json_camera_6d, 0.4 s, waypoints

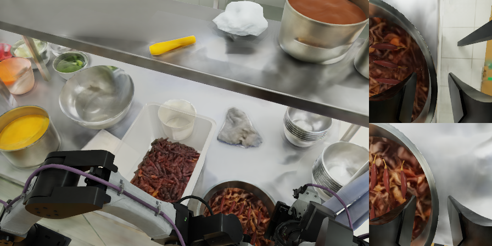R 256 288 780, 8 -9 99, 94 34 -4, 45. L 123 353 732, 68 57 46, -34 81 -49, 46. Camera 872, 0 -63 -78
{"right": {"position": [0.256, 0.288, 0.780], "rotation": [0.337, -0.936, -0.106, 0.939, 0.343, -0.042], "gripper": 0.045}, "left": {"position": [0.123, 0.353, 0.732], "rotation": [0.649, -0.176, -0.740, -0.338, 0.805, -0.488], "gripper": 0.046}}

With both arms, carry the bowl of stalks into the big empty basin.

{"right": {"position": [0.256, 0.288, 0.780], "rotation": [0.335, -0.936, -0.106, 0.939, 0.341, -0.040], "gripper": 0.000}, "left": {"position": [0.124, 0.349, 0.735], "rotation": [0.659, -0.167, -0.734, -0.321, 0.820, -0.475], "gripper": 0.000}}
